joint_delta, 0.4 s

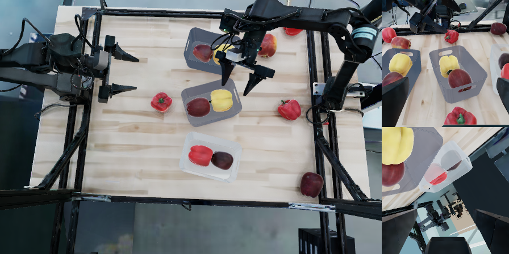R joints -23 107 86 -73 -59 -63, -13 -97 200, -82 28 -50, -53 -71 46, 80. L joints 0 29 31 -23 0 3, 0 206 247, 0 -94 -34, -100 2 -4, 80. Camera -309 25 959, 21 1 -98, 3 -100 0

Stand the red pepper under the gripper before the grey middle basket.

R500500500500500500501 L521418479536516479501
